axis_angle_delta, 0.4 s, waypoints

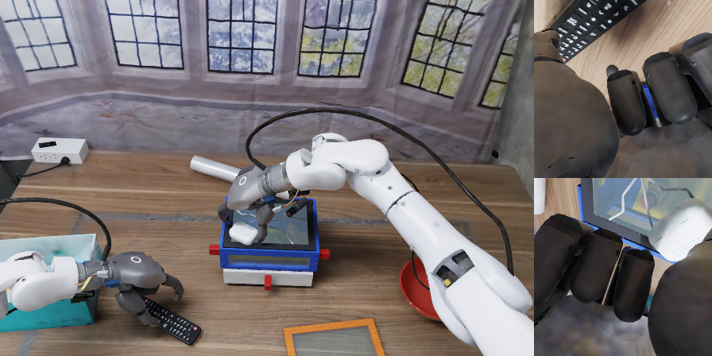R 605 51 158, 15 -10 -98, -56 -83 0, 72, tips -59 -119 237, -55 -207 237, -17 -140 136, 2 -141 135, 18 -144 125. L 458 225 59, -8 -15 -99, 87 -49 0, 56, tips -66 132 230, -65 198 229, -28 144 137, -6 148 132, 11 152 128. Camera -40 31 918, 72 -2 -69, 0 -100 3

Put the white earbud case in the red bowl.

right position: -0.1 0.1 -0.9; rotation: -0.22 0.97 0.08 0.1; gripper: 3.4; thumb: 0.4 -0.9 0.1; index: 0.3 0.8 0.0
left position: 0.0 0.0 0.0; gripper: 5.7; thumb: 0.0 0.0 0.0; index: 0.0 0.0 0.0
